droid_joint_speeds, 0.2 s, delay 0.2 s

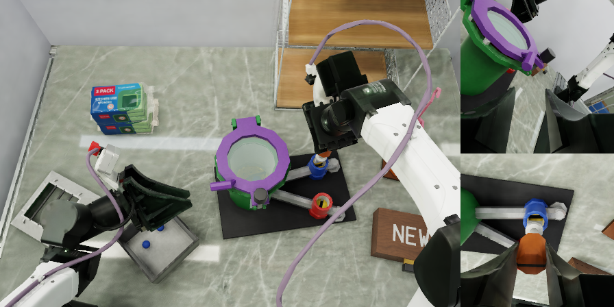R joints 20 107 95 -57 1 2, 377 -164 142, 34 11 -93, 32 -95 1, 30. L joints -10 63 12 60 53 -53, 229 115 206, 46 -88 9, -65 -27 71, 34. Camera 6 -4 869, 43 5 -90, 5 -100 -3

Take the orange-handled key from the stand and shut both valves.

[0.00, -0.02, -0.09, 0.07, 0.00, 0.00, 1.00, 0.00, 0.00, 0.00, 0.00, 0.00, 0.00, 0.60]
